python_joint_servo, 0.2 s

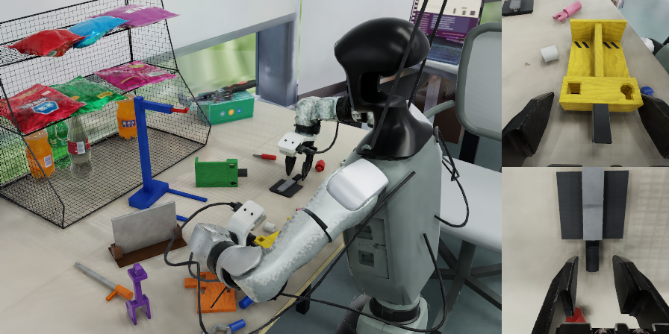R joints -56 -63 50 35 6 -3 76, 300 -253 18, 2 25 -97, 100 -3 1, 36. L joints -37 56 -47 7 -28 -9 -68, 204 56 19, -23 -80 -55, -96 27 1, 82. Camera -261 819 710, 48 -73 -49, -84 -55 0
right.servo_j([-0.978, -1.103, 0.872, 0.617, 0.096, -0.044, 1.331])
right.gripper.move(0.036)
left.servo_j([-0.645, 0.978, -0.821, 0.129, -0.493, -0.163, -1.183])
left.gripper.move(0.082)

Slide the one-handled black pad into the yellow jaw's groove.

right.servo_j([-0.998, -1.112, 0.952, 0.620, 0.144, -0.046, 1.297])
left.servo_j([-0.640, 0.948, -0.841, 0.127, -0.471, -0.155, -1.161])
